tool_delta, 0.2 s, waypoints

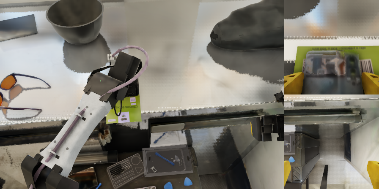R 361 542 286, -3 87 50, 100 0 6, 94. L -76 613 489, -6 73 68, 100 1 8, 67. Camera 865, 0 81 59, 100 0 0

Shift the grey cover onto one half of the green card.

R500500500 L507497499500501500498
